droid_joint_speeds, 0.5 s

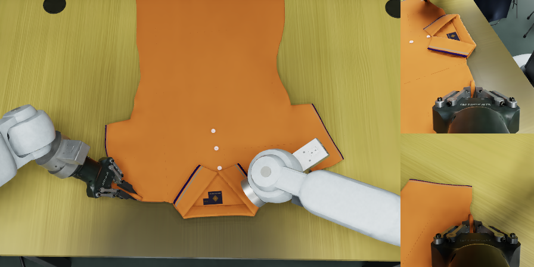R joints 6 51 -76 95 143 36 80, 494 -279 21, 26 -42 -87, -85 -52 0, 9. L joints -9 -44 84 -73 -40 -11 55, 440 121 16, -19 -61 -77, -95 30 0, 9. Camera 155 -30 1142, 36 0 -93, 1 -100 0

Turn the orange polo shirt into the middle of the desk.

[0.08, -0.05, 0.01, 0.08, 0.03, -0.02, 0.06, 0.54, -0.08, 0.05, -0.01, -0.06, -0.02, 0.05, 0.08, 0.55]
